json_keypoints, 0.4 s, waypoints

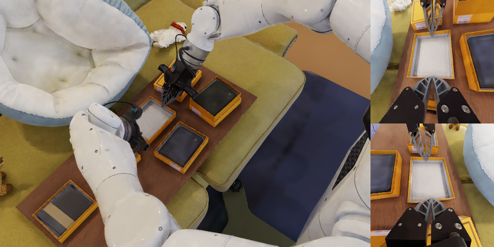R 568 -164 44, 17 56 -81, 98 -13 12, 0. L 571 -18 46, 14 -50 -86, -99 -1 -16, 0. Camera 114 362 974, 32 -45 -83, -81 -59 0
{"right": {"points": [547.7, -231.5, 141.7, 558.2, -163.1, 43.2, 577.9, -165.6, 45.6]}, "left": {"points": [553.7, 42.0, 148.9, 560.9, -17.9, 44.7, 580.7, -17.8, 47.9]}}

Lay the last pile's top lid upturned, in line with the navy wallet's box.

{"right": {"points": [546.9, -238.5, 139.1, 557.0, -169.1, 41.3, 576.7, -171.5, 43.6]}, "left": {"points": [552.8, 50.7, 147.4, 559.2, -10.2, 43.7, 579.0, -10.2, 46.9]}}
